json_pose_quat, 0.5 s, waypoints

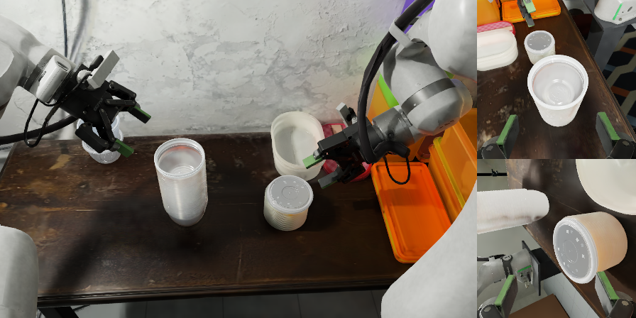R 382 -183 130, -16 85 -51, 9 -50 -86, 91. L 397 173 253, -19 -75 -63, -97 25 0, 91. Camera -189 15 829, 67 -4 -74, -6 -100 1
{"right": {"position": [0.382, -0.183, 0.130], "rotation": [0.495, -0.864, -0.078, 0.045], "gripper": 0.091}, "left": {"position": [0.397, 0.173, 0.253], "rotation": [0.336, 0.553, -0.715, 0.264], "gripper": 0.091}}

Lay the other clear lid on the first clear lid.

{"right": {"position": [0.383, -0.188, 0.185], "rotation": [0.499, -0.862, -0.079, 0.045]}, "left": {"position": [0.396, 0.174, 0.265], "rotation": [0.348, 0.548, -0.713, 0.265]}}
